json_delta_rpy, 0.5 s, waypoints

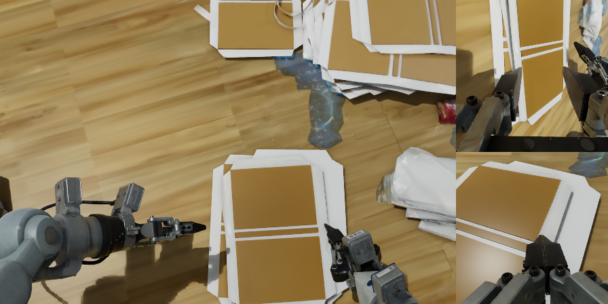R 340 -204 48, 78 20 -59, 25 -97 0, 0. L 370 34 107, 3 -81 -59, -13 -59 80, 40. Camera 123 22 1209, 32 -6 -95, -19 -98 0

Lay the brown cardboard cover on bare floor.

{"right": {"position": {"x": 0.2, "y": 1.7, "z": 0.0}, "rotation": {"roll": 0.0, "pitch": -0.1, "yaw": 0.2}}, "left": {"position": {"x": -3.8, "y": -20.5, "z": -31.2}, "rotation": {"roll": -6.1, "pitch": 7.7, "yaw": -4.5}}}
